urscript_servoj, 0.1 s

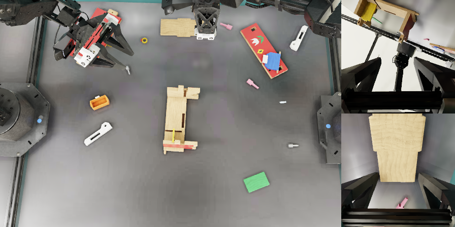R joints -36 38 -14 0 66 -36, 301 -58 13, 0 0 -100, 100 0 0, 60. L joints 56 2 45 -72 67 -77, 138 151 127, -44 -76 -48, 88 -24 -42, 49. Camera -173 14 812, 25 2 -97, 3 -100 -1
servoj([-0.6339, 0.6620, -0.2412, -0.0006, 1.1493, -0.6324]) # right
rq_move(4) # right
servoj([0.9712, 0.0270, 0.7863, -1.2620, 1.1633, -1.3400]) # left
rq_move(51) # left

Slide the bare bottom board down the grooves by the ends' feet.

rq_move(172) # right
rq_move(48) # left
